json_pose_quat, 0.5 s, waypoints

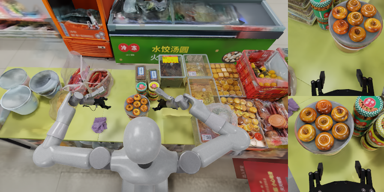R 427 -76 266, 33 58 -75, 87 -50 -1, 70. L 427 303 267, 33 -58 -74, -87 -50 0, 70. Camera -121 -10 1284, 52 3 -85, 4 -100 -1
{"right": {"position": [0.427, -0.076, 0.266], "rotation": [0.182, -0.809, -0.468, -0.306], "gripper": 0.070}, "left": {"position": [0.427, 0.303, 0.267], "rotation": [0.182, 0.808, -0.466, 0.310], "gripper": 0.070}}

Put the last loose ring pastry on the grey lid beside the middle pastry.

{"right": {"position": [0.426, -0.078, 0.267], "rotation": [0.181, -0.809, -0.467, -0.308], "gripper": 0.071}, "left": {"rotation": [0.182, 0.809, -0.466, 0.311]}}
